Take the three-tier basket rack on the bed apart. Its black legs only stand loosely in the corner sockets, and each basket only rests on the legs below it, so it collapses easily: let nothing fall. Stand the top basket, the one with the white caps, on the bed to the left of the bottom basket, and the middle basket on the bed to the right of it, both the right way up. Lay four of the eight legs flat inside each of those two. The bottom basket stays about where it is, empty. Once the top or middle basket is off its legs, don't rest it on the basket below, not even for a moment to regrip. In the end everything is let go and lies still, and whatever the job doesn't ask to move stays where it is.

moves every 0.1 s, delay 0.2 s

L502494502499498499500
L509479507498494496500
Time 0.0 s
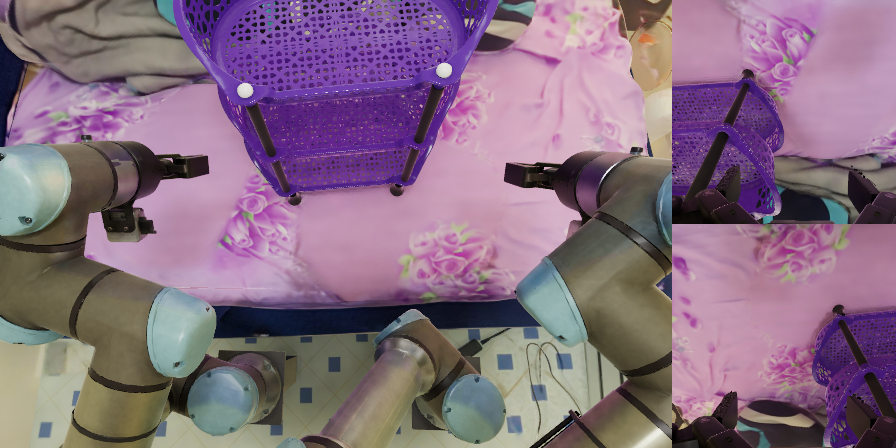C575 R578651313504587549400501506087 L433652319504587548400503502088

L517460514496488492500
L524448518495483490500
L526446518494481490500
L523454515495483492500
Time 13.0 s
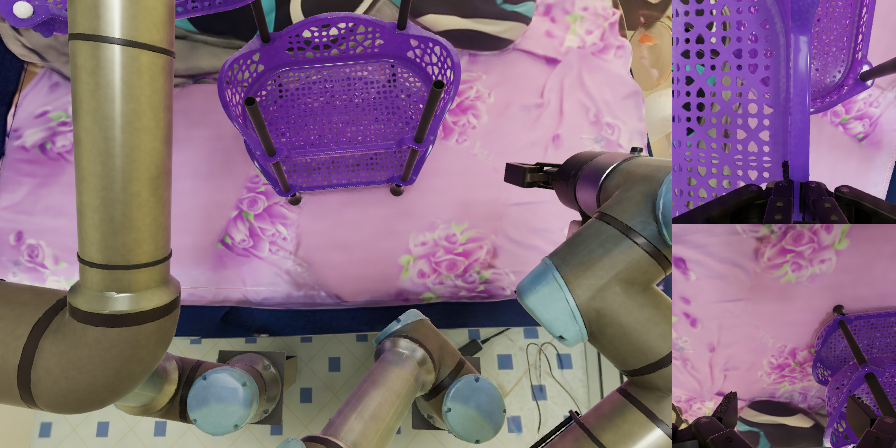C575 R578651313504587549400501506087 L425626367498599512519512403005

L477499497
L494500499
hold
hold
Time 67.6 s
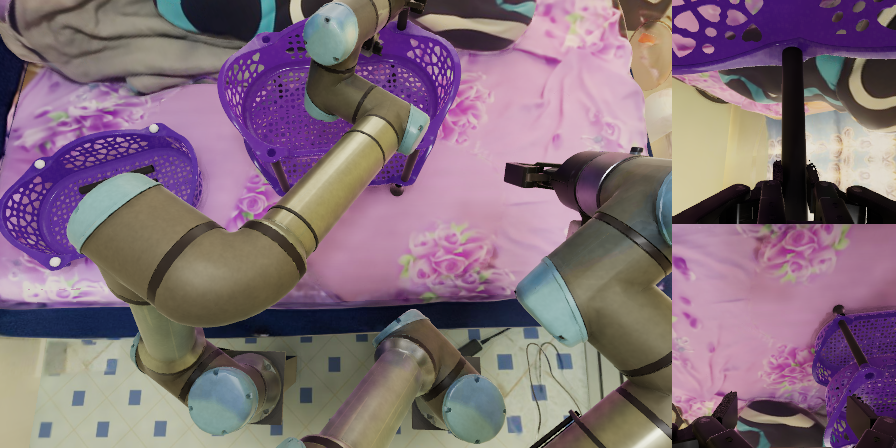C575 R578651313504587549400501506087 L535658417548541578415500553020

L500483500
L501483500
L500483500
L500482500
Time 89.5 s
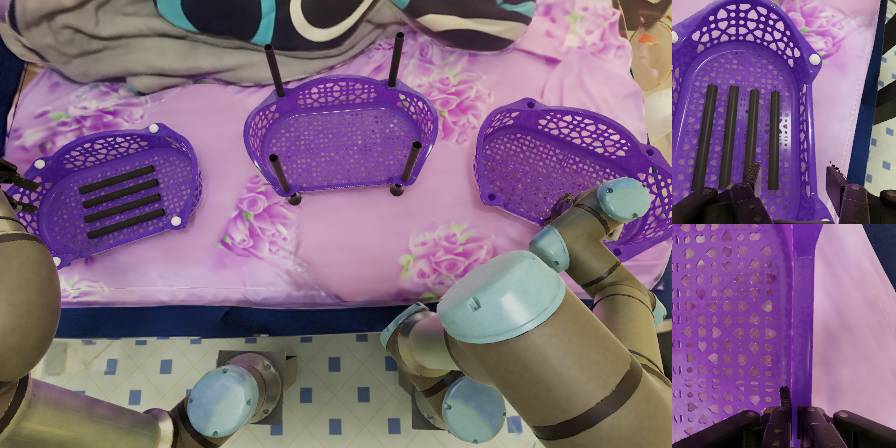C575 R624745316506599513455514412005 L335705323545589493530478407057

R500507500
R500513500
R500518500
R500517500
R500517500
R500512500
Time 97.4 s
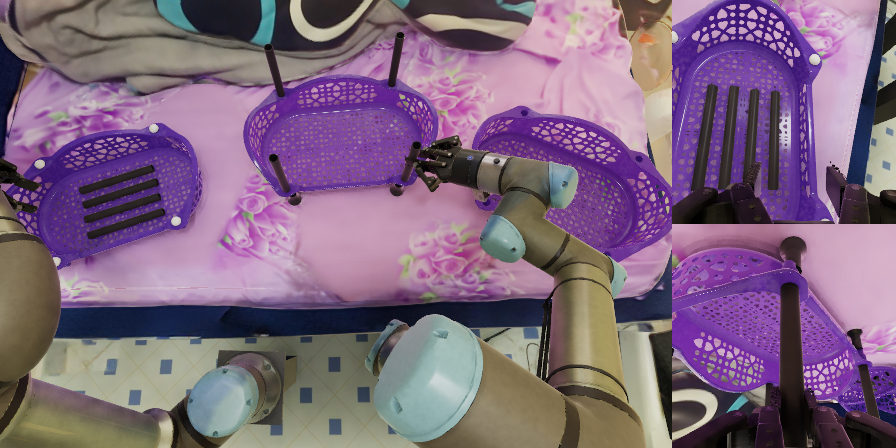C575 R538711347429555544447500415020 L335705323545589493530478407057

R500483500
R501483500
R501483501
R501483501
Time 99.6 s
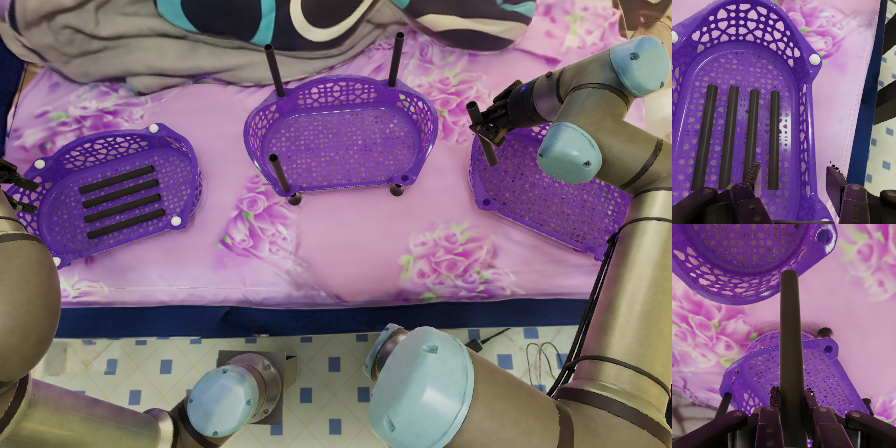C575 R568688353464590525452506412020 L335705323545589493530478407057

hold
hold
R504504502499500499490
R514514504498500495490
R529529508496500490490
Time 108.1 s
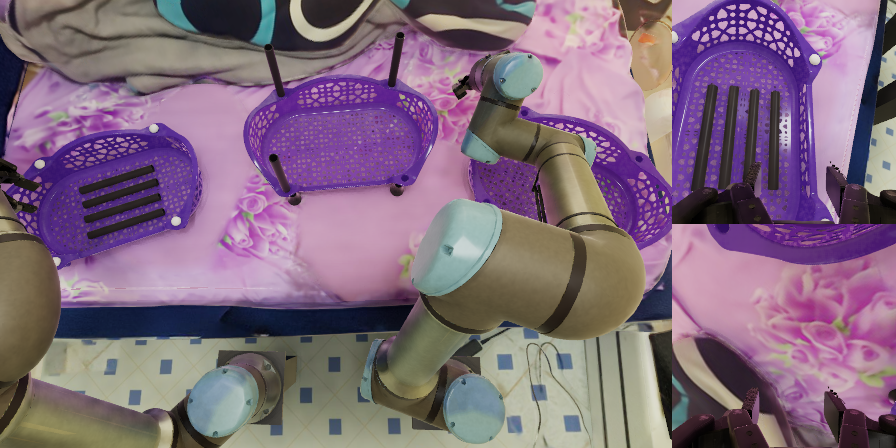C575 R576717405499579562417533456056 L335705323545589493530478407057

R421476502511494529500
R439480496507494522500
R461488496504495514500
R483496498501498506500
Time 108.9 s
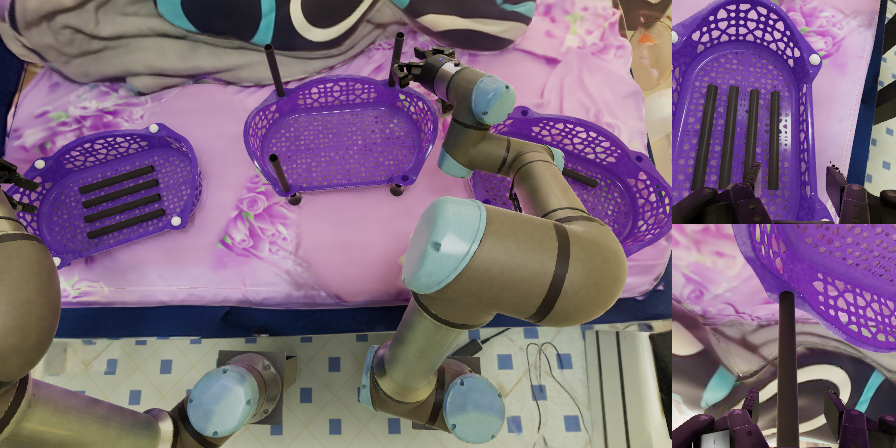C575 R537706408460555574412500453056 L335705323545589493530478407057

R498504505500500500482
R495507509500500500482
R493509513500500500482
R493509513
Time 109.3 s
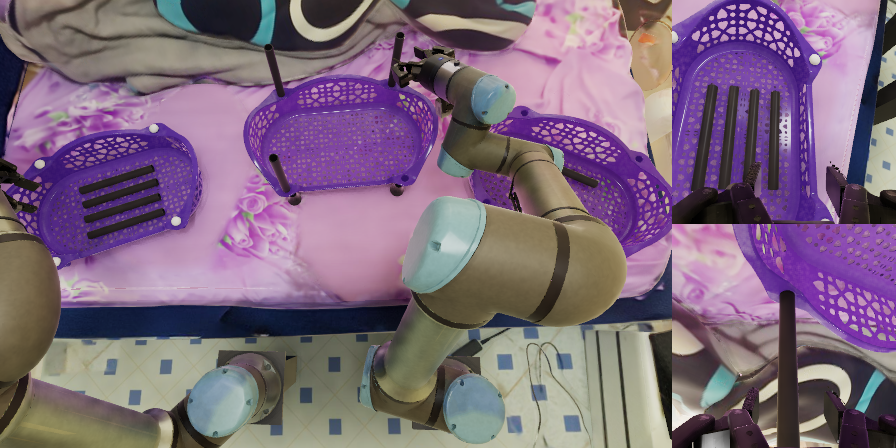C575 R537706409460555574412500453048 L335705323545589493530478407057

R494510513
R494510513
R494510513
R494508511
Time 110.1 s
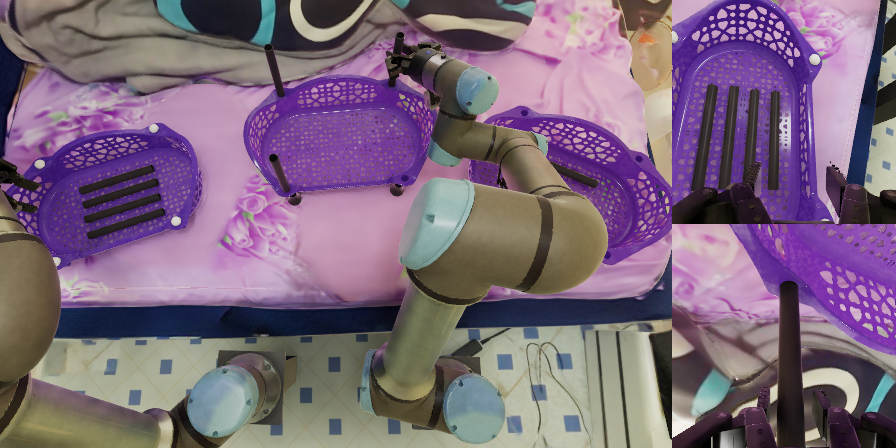C575 R533711417460555574412500453030 L335705323545589493530478407057

R500502500500500500480
R500502500500500500480
R500502500500500500480
hold
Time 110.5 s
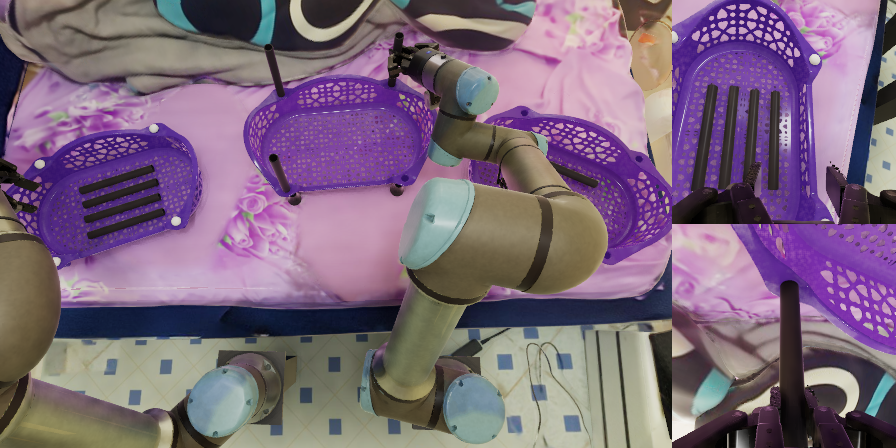C575 R533711417460554574412501453020 L335705323545589493530478407057

R500502500
R500502500
R500502500
R500496500
R500489500
R500484500
R500480500
R500481500
R500480500
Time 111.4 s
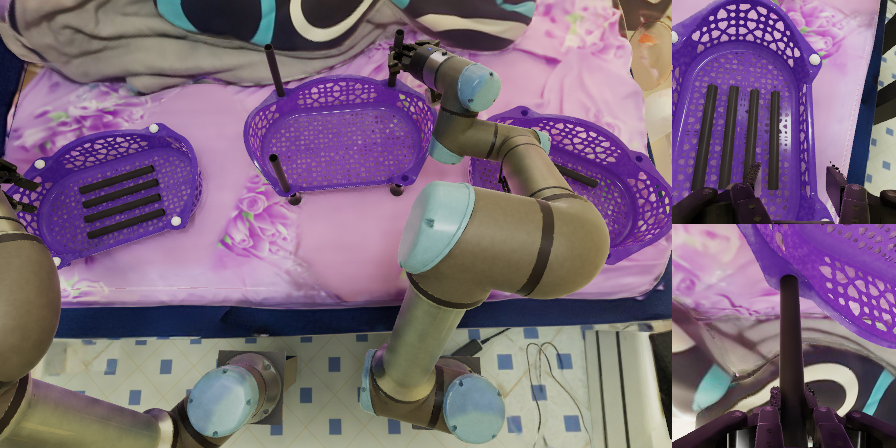C575 R533708417460555574412500453020 L335705323545589493530478407057

R500481500
R500481500
R500487500
R500493501
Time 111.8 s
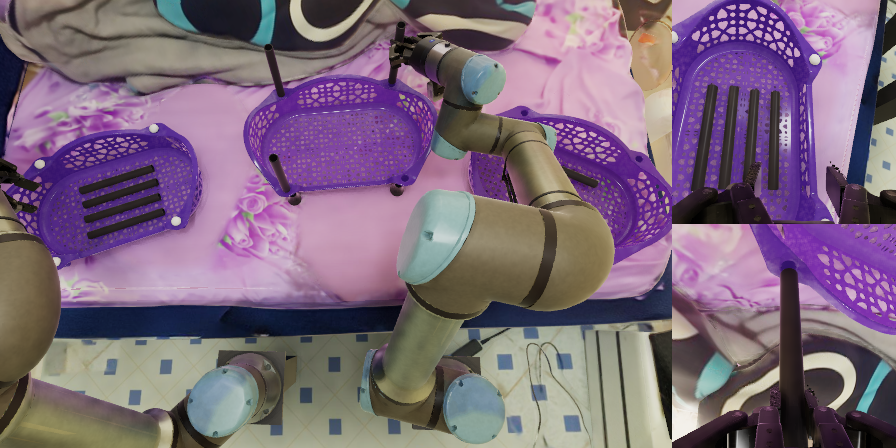C575 R533702417460555574412500453020 L335705323545589493530478407057

R500497501
R500498501
R500499500
hold
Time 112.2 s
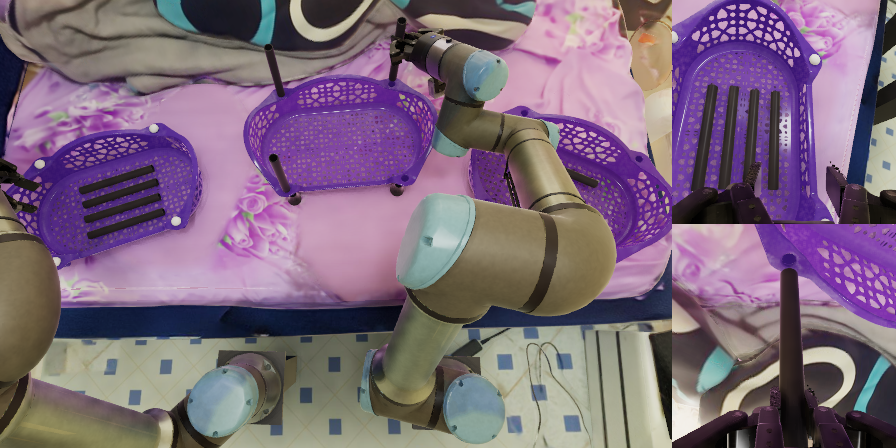C575 R533700417460555574412500453020 L335705323545589493530478407057

R505499501499501499490
R518500502497502495490
R536501503495504488490
R555500501492505482490
R567499496489505477490
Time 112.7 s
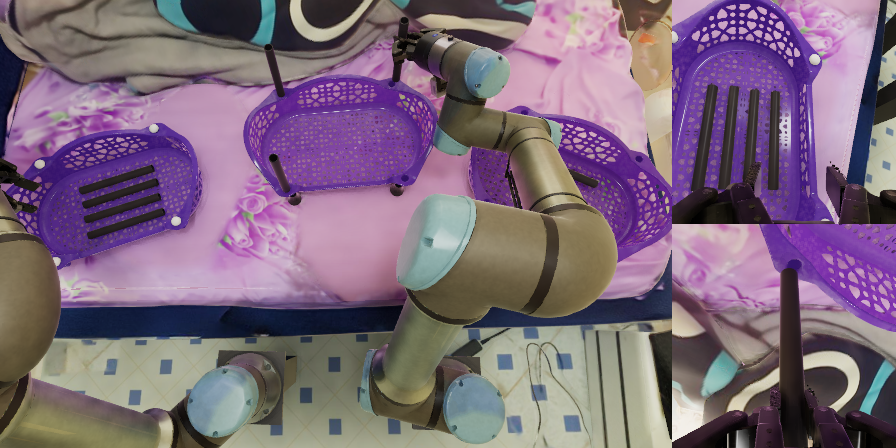C575 R537700418464558573411502454020 L335705323545589493530478407057

R576497487485503475490
R578495478483502474490
R576491469481500475490
R568488464481499476490
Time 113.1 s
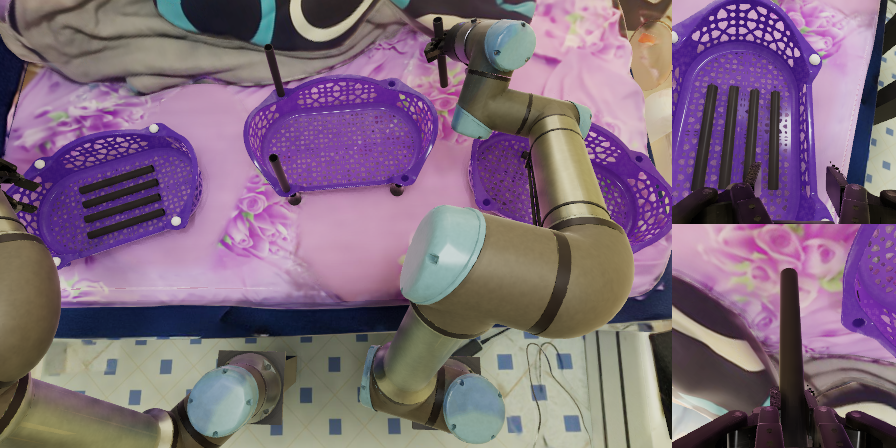C575 R561701415486576564412521456020 L335705323545589493530478407057

R558486463483497480490
R545487468486497485490
R529489479491498491490
R513493490496499496490
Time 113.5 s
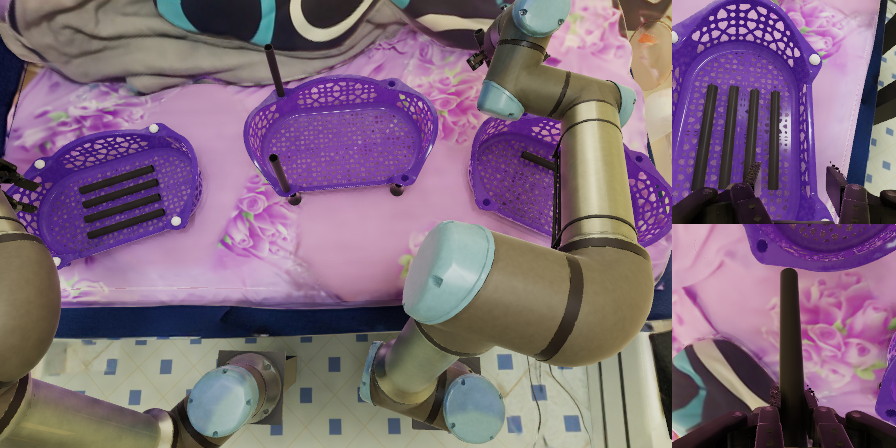C575 R584698402509589544421533448020 L335705323545589493530478407057

R503497498
R501498500
hold
hold
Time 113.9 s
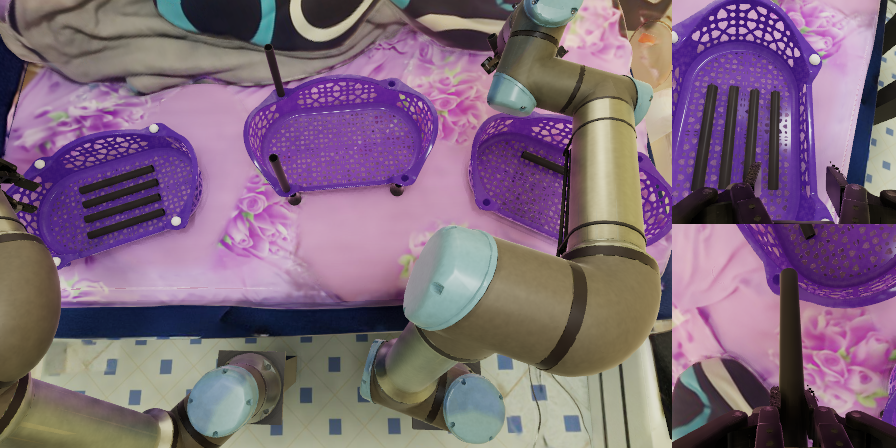C575 R589696398513591539424534445020 L335705323545589493530478407057

R508508496497500498490
R527533483490498492490
R552565464480495484490
R571589442470491479490
R578594426463487478490
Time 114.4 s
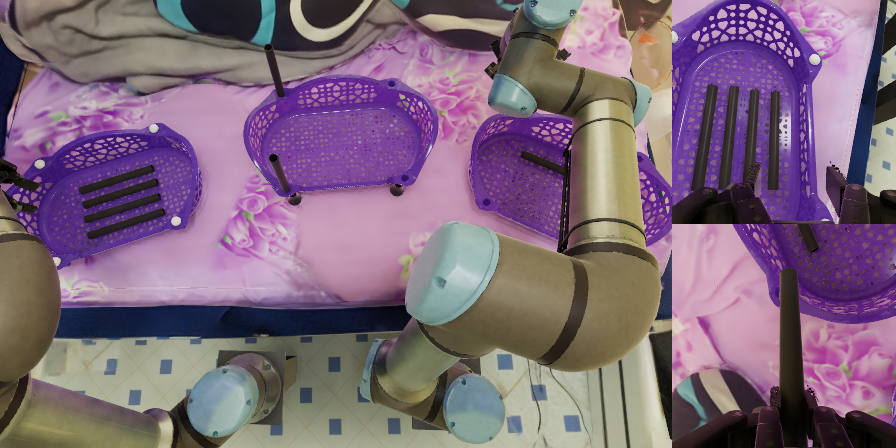C575 R595702395518593533427535442020 L335705323545589493530478407057

R575588416459485481490
R564574416460485485490
R549554428466487489490
R530533452477491494490
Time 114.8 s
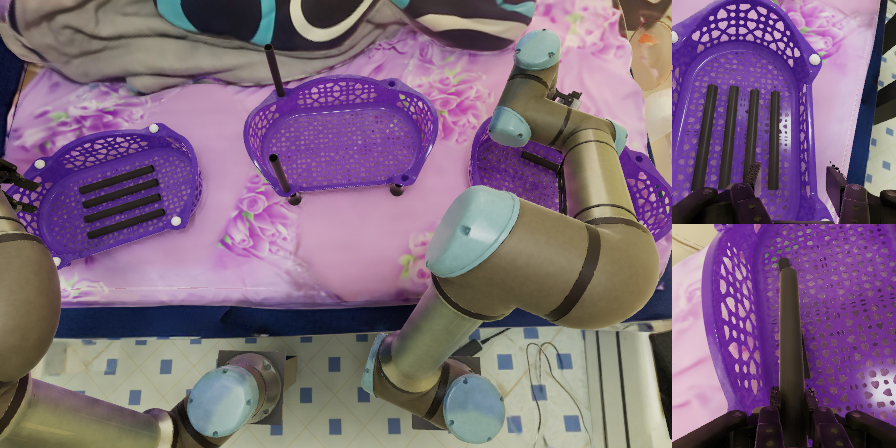C575 R622734369540591494446519418020 L335705323545589493530478407057

R513514479489496498490
R503504494497500500490
hold
hold
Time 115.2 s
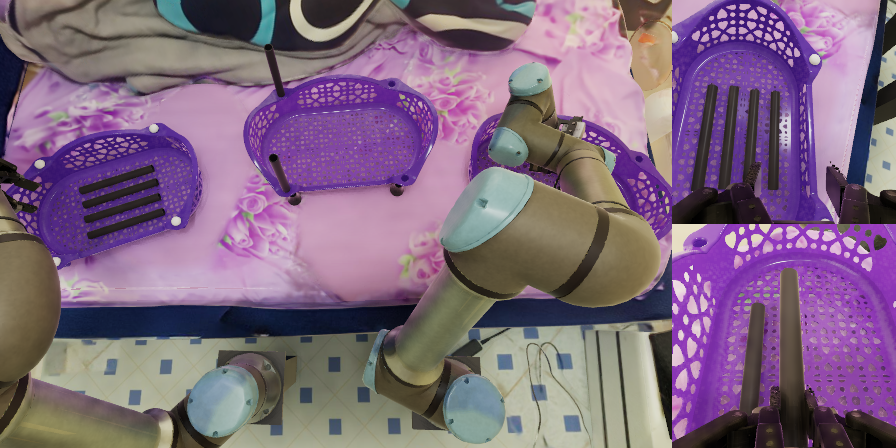C575 R632746353548584476455500411020 L335705323545589493530478407057

hold
hold
R500507500
R500513500
R500518500
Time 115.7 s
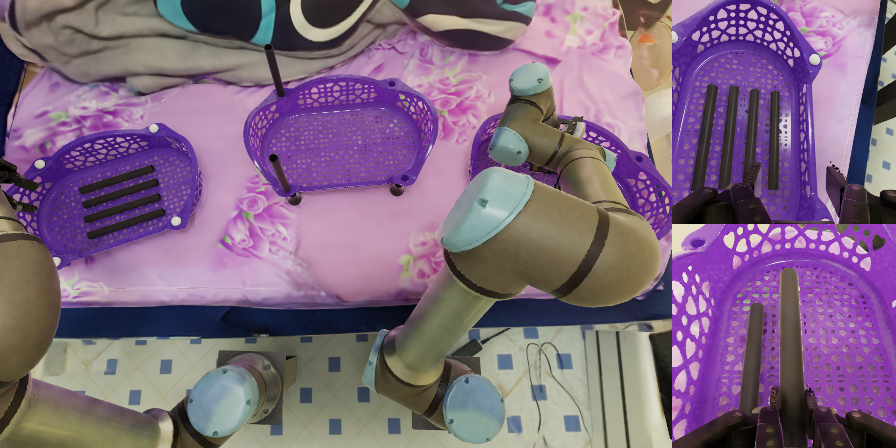C575 R632746353548584475455500411020 L335705323545589493530478407057

R500517500
R500517500
R500517500
R500517499
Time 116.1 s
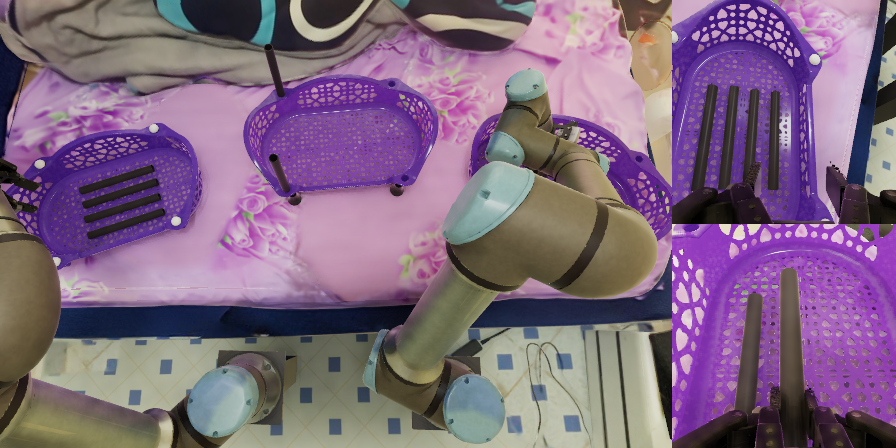C575 R632751353548584475455500411020 L335705323545589493530478407057

R500516500
R500510500
R500505500
R500501500500499500514
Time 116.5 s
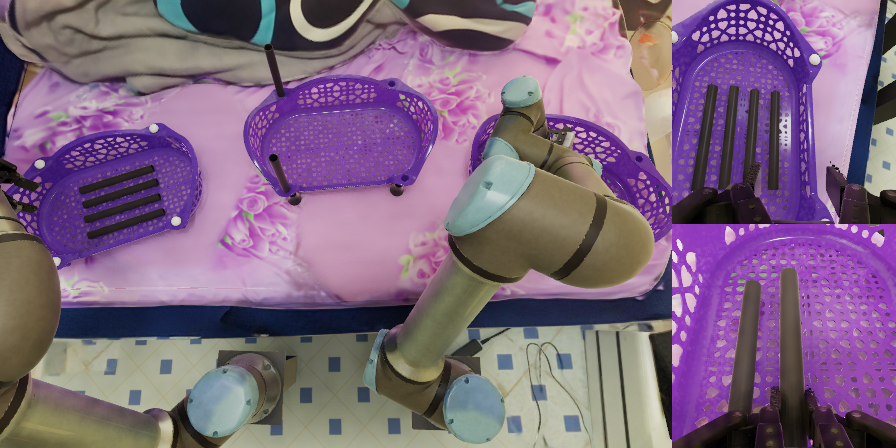C575 R632757353548584475455500411020 L335705323545589493530478407057

R500501500500499500513
R500501500500500500513
R500500500500500500508
hold
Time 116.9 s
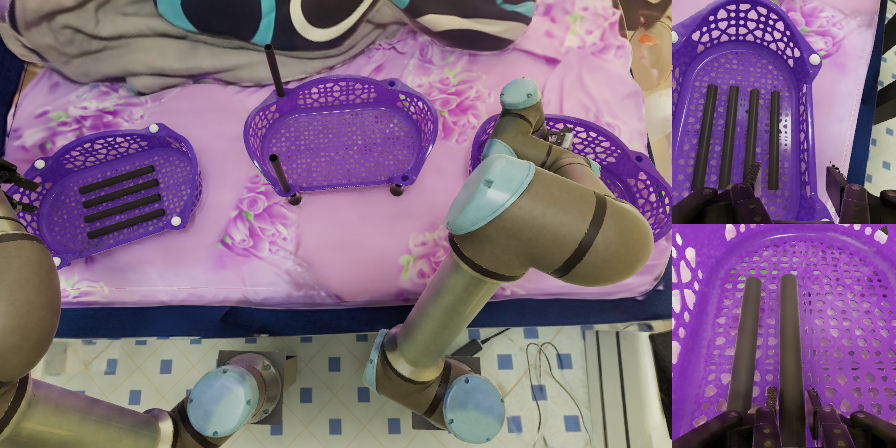C575 R632758353548584476455500411030 L335705323545589493530478407057

hold
R500494500500500500523
R500488500500500500523
R500482500500500500522
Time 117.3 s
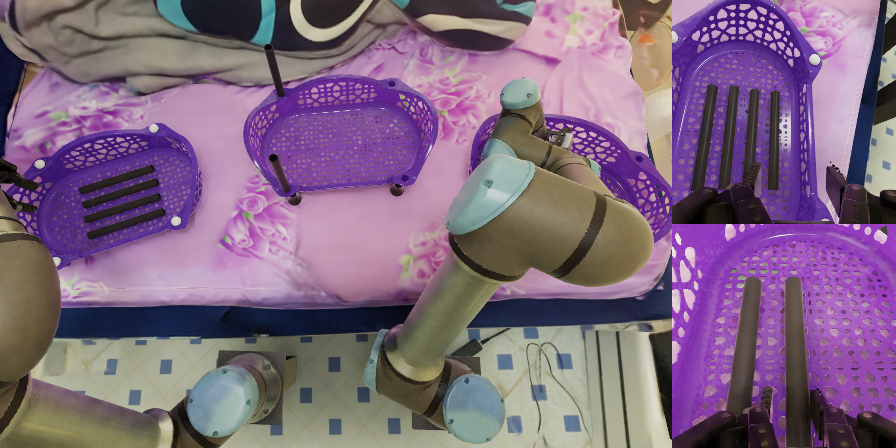C575 R632758353548584475455500411033 L335705323545589493530478407057

R500481501500500500510
R500482501
R500482501
R500482501
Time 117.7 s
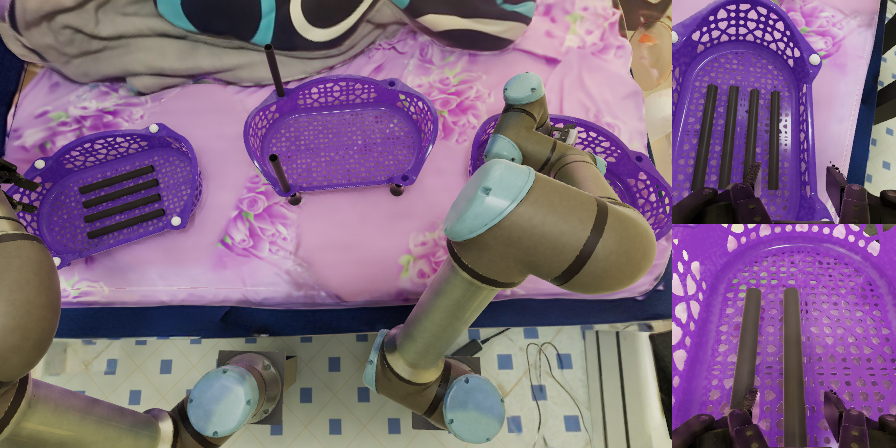C575 R632752352548584475455499411056 L335705323545589493530478407057

R500482501
R500489501
R500494502
R500499501
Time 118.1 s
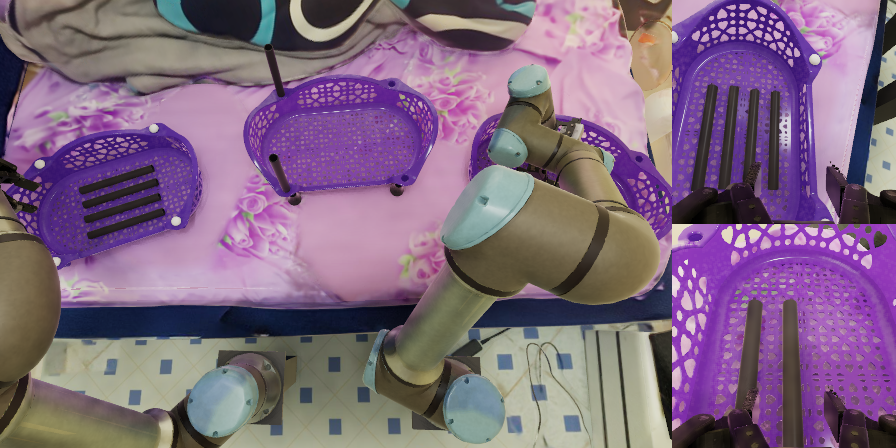C575 R632747352548584475455499411056 L335705323545589493530478407057

R500499501
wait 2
R493495504502500501500
R475483514507500505500
R448465525513500511500
R423447532517499516500
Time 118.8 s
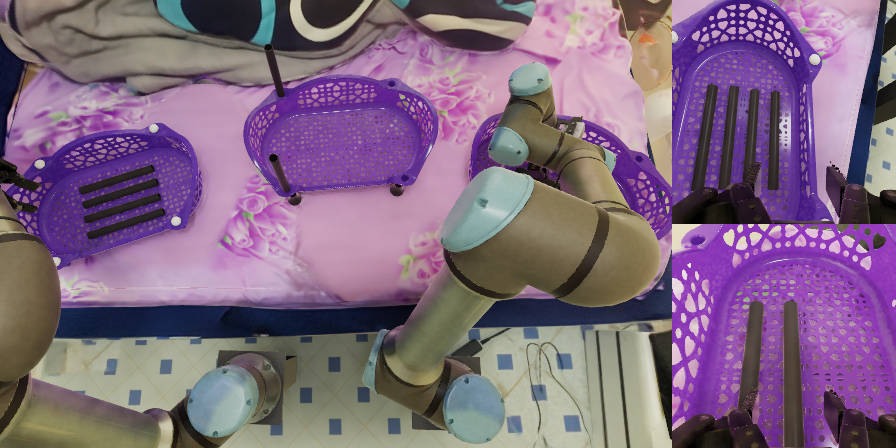C575 R631745353547585476455500411056 L335705323545589493530478407057

R406434532519498520500
R398427526519498521500
R401428517517498521500
R416438509513498518500
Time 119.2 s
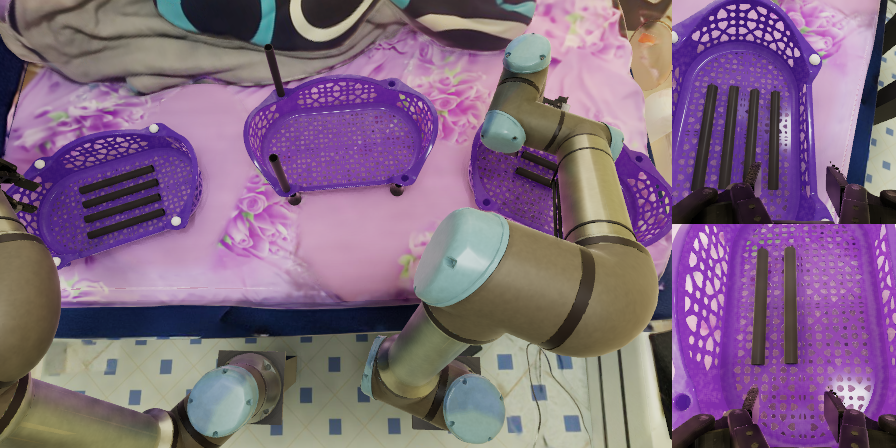C575 R603726364529596495455509411056 L335705323545589493530478407057

R444458503509498512500
R475480501504499505500
R494495500
hold
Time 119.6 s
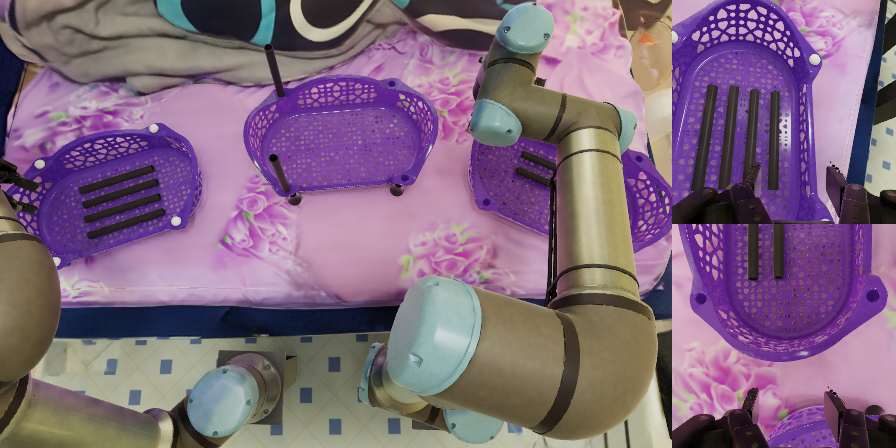C575 R576707367509599511455514412056 L335705323545589493530478407057

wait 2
R494502501501500502500
R478507503503500505500
R454513506506499511500
R430516507509497516500
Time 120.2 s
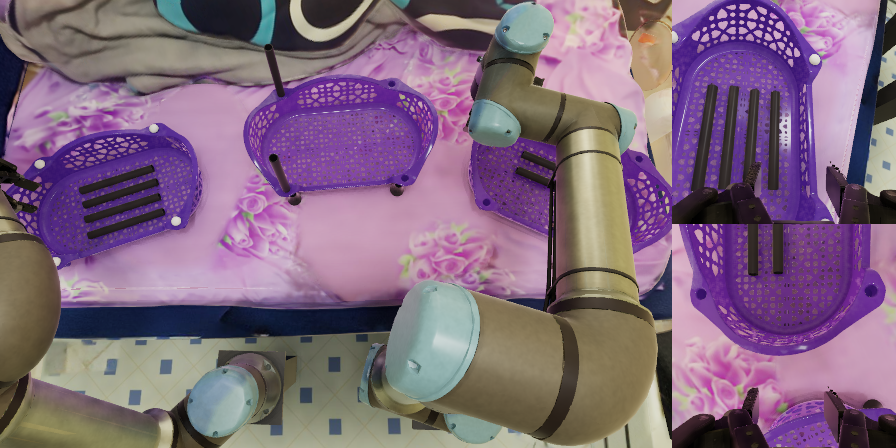C575 R574706368507599512455514412056 L335705323545589493530478407057

R411517504511496521500
R397515498512495525500
R387510489511494528500
R383503479510493530500
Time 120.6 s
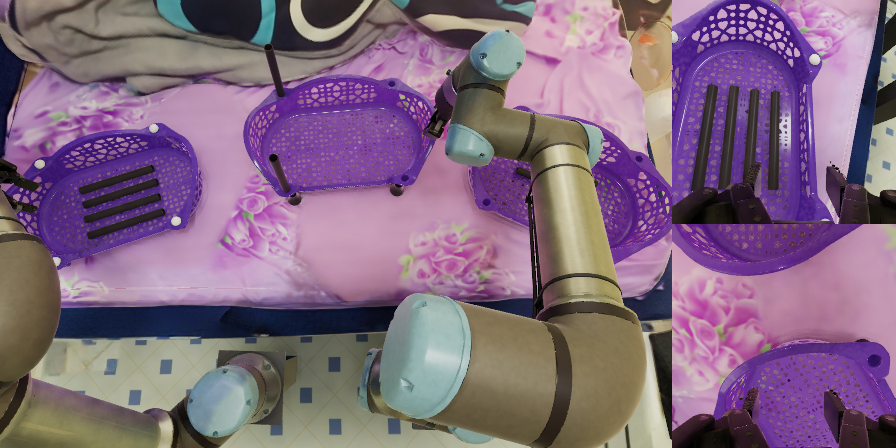C575 R548713370486596523455514412056 L335705323545589493530478407057

R384496467509492530500
R391490457507491530500
R402485450505489528500
R416482447503489525500
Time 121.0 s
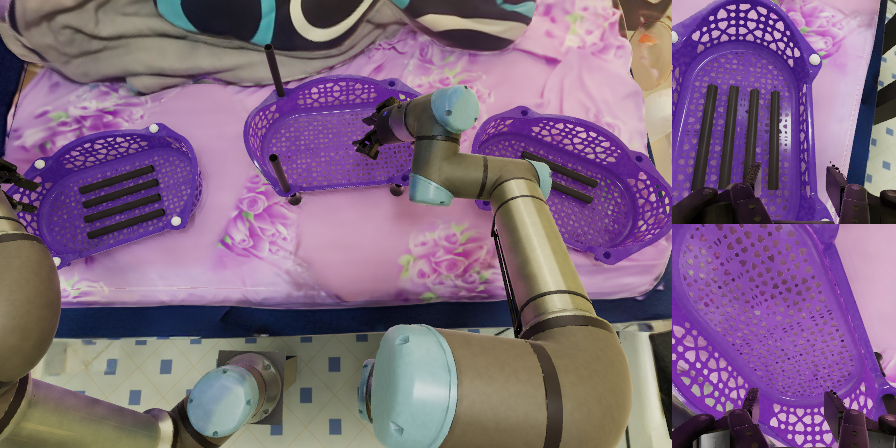C575 R506714361450580531458509410056 L335705323545589493530478407057

R433481450502491521500
R452484458501493516500
R472489473501495510500
R488495487501497505500
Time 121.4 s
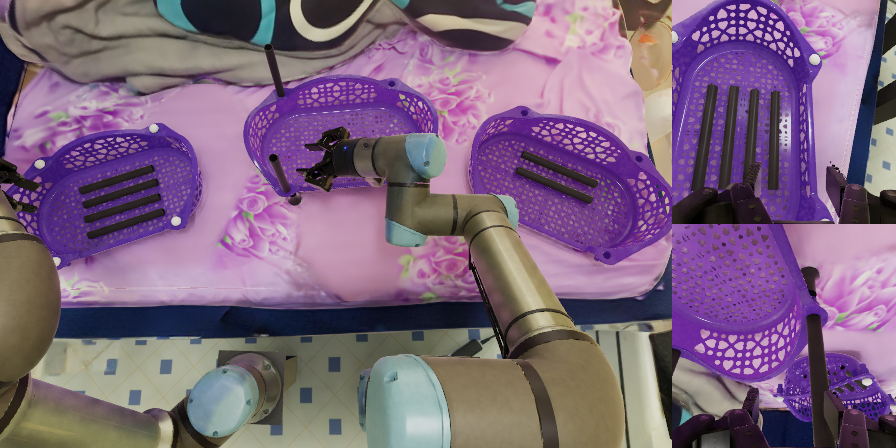C575 R476708343424560526468501405056 L335705323545589493530478407057

R497498496
hold
hold
hold
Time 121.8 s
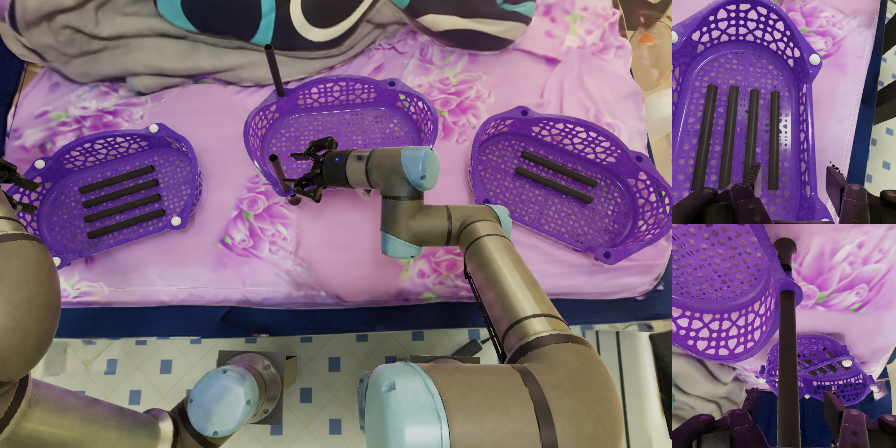C575 R471705338419554524472500404056 L335705323545589493530478407057

R496503502500501500482
R491506503500501500482
R486509504499500500482
R486509504
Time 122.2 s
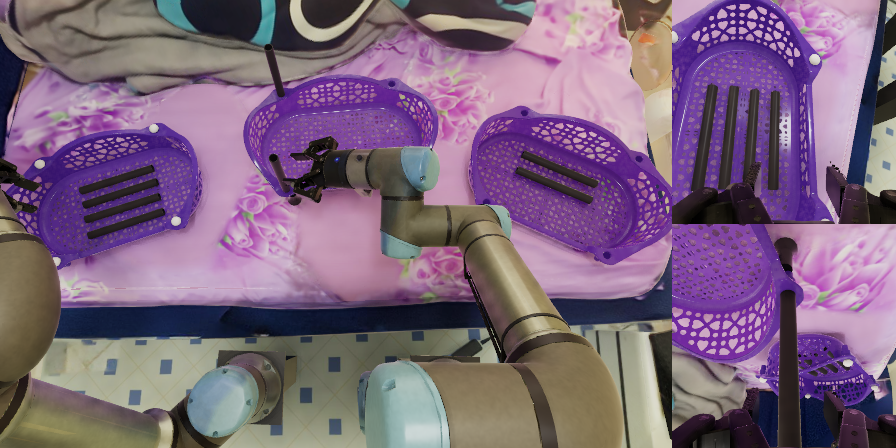C575 R471706339420554524471500404048 L335705323545589493530478407057

R486508505
R486509505
R486508505
R489507503
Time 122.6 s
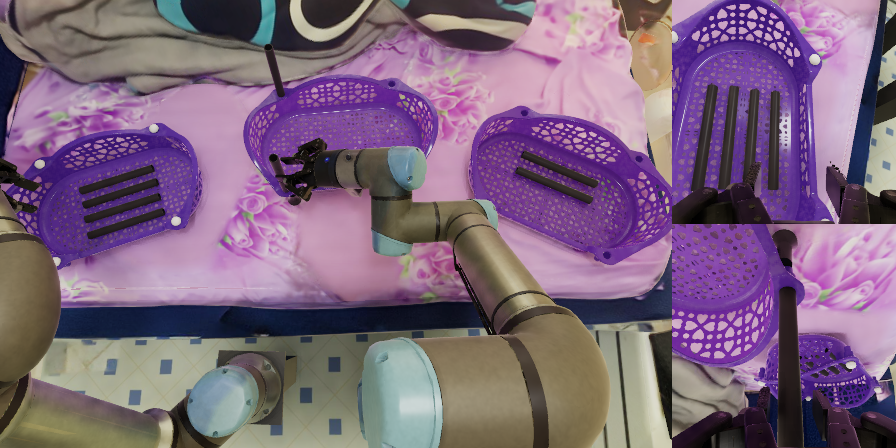C575 R466709340419554524471499404038 L335705323545589493530478407057

R494503502501500500463
R498501501501500500463
R499500500500500500463
R499501499499500500478
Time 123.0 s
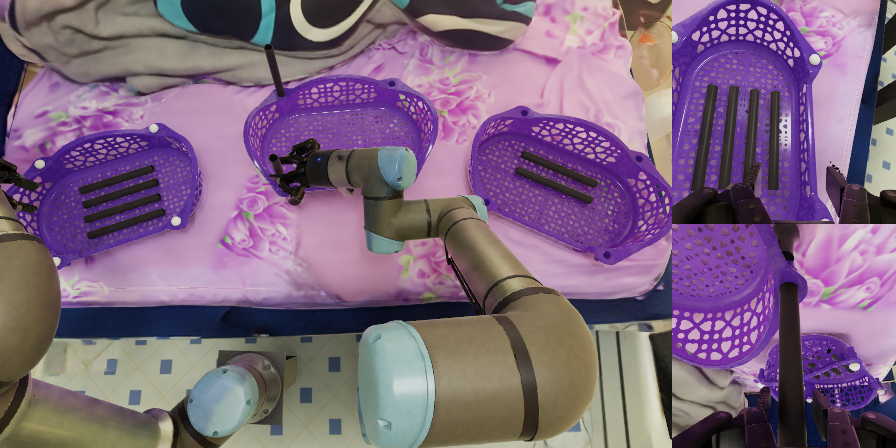C575 R462711341419554524471500404030 L335705323545589493530478407057

R500501499499500500480
R500501500500500500480
R500501500500500499480
hold
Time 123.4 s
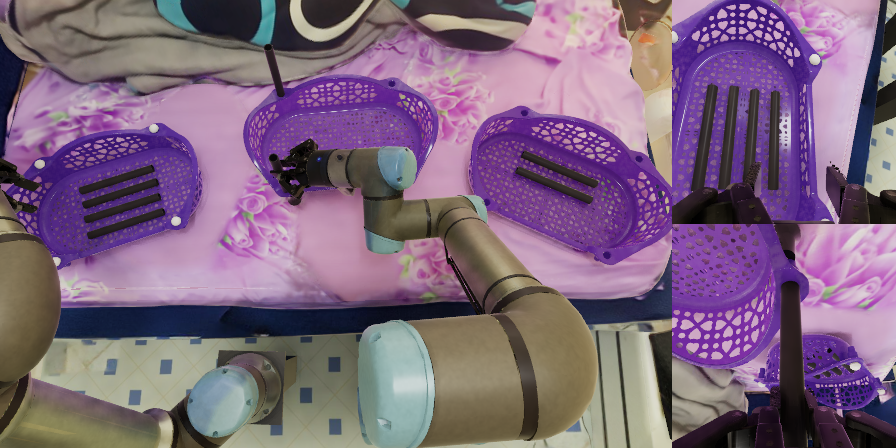C575 R462711341419554524471500404020 L335705323545589493530478407057

hold
hold
hold
R500495499
